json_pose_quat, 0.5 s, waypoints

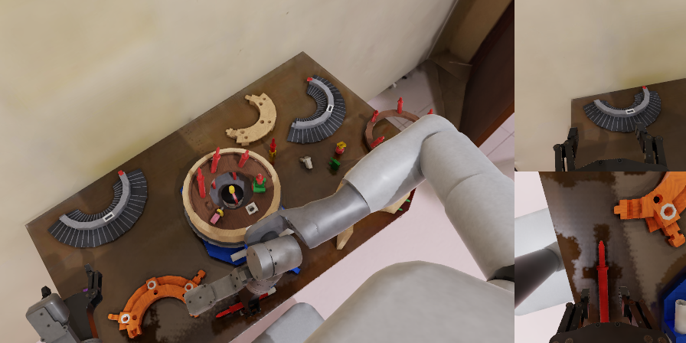R 261 -15 51, 7 27 -96, 96 -28 0, 36. L 469 216 211, 96 -15 -26, -16 -99 -2, 72. Camera 130 48 901, 37 -31 -88, -65 -76 0
{"right": {"position": [0.261, -0.015, 0.051], "rotation": [0.087, -0.790, -0.596, -0.113], "gripper": 0.036}, "left": {"position": [0.469, 0.216, 0.211], "rotation": [0.043, 0.790, -0.068, 0.608], "gripper": 0.072}}

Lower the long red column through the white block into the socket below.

{"right": {"position": [0.263, -0.004, 0.013], "rotation": [0.080, -0.788, -0.600, -0.110], "gripper": 0.018}, "left": {"position": [0.469, 0.216, 0.212], "rotation": [0.042, 0.789, -0.067, 0.610]}}
